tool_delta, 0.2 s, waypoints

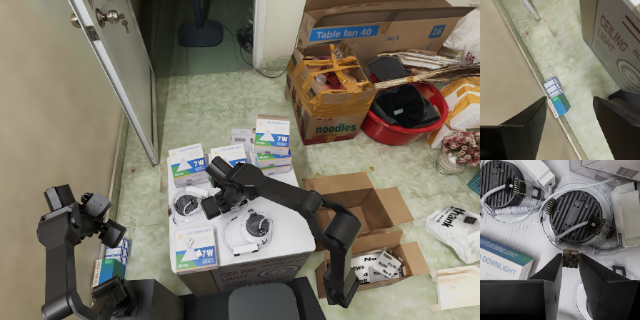R -50 845 384, -24 96 14, 86 14 49, 13. L -428 813 316, -6 90 43, 88 25 -40, 48. Camera 929, -1 83 55, 100 1 0

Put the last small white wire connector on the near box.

R472444503501500500487 L500500500500500500502
